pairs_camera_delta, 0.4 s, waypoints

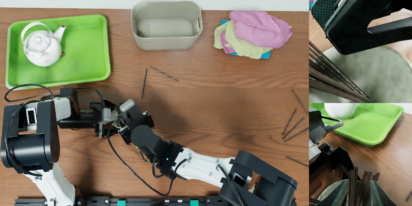R -96 26 811, -56 -60 57, 80 -56 20, 21. L -108 56 866, 96 2 27, 7 94 -32, 66. Camera 904, 3 -33 -94

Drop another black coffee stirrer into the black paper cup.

R: position x=+43 y=+7 z=-13 rotation rx=-11.7 ry=+1.7 rz=+8.0 grip=+1 | L: position x=+0 y=+0 z=+0 rotation rx=-0.1 ry=+0.0 rz=+0.0 grip=-1
